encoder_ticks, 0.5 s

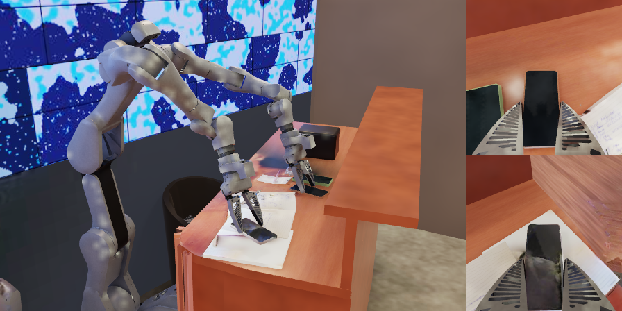R joints 66 -43 -151 -123 160 31 -52, 535 -296 68, 42 -27 -87, -54 -84 0, 74. L joints -6 48 64 -87 -99 58 35, 627 185 22, 40 -13 -91, -30 -95 1, 70. Camera 966 -1674 837, -31 89 -34, 94 33 0
2794,1555,327,647,3867,2402,1457,74,1978,2589,2782,1058,918,2710,2441,70

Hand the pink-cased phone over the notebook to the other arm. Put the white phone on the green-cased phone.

2794,1555,327,647,3867,2402,1457,33,1953,2604,2762,1035,855,2745,2492,29
